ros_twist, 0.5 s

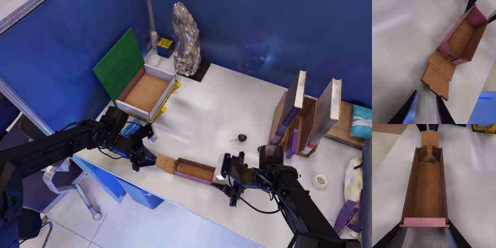R 423 -108 21, 3 81 -58, 100 -4 0, 49. L 430 103 19, 9 -72 -69, -78 -48 40, 27. Camera 166 -77 747, 50 13 -86, 24 -97 0

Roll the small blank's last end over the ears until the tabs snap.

right_twist: {linear: {x: 0.000, y: 0.000, z: 0.000}, angular: {x: 0.00, y: 0.00, z: 0.00}}
right_gripper: {position: 0.040}
left_twist: {linear: {x: -0.003, y: -0.041, z: 0.008}, angular: {x: -0.14, y: 0.39, z: 0.62}}
left_gripper: {position: 0.026}
